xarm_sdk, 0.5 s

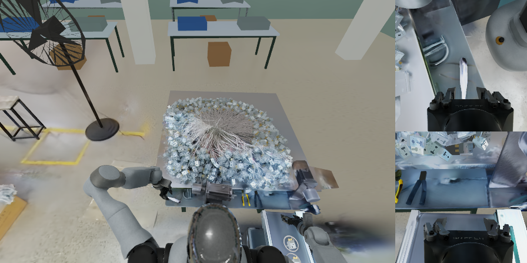R 323 -545 51, 64 -1 -77, -3 -100 -1, 75. L 439 223 20, 0 -26 -97, -94 34 -9, 44. Camera -129 46 1280, 69 0 -72, 2 -100 2
right.set_servo_cartesian([323.3, -544.7, 51.2, -179.2, -39.5, -2.1])
right.set_gripper_position(629)
left.set_servo_cartesian([439.4, 222.9, 20.0, -175.0, -14.0, -110.9])
left.set_gripper_position(366)

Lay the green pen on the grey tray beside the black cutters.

right.set_servo_cartesian([253.0, -640.1, 50.6, -179.6, -37.2, -3.1])
right.set_gripper_position(637)
left.set_servo_cartesian([439.6, 222.9, 20.0, -175.1, -14.0, -110.9])
left.set_gripper_position(371)
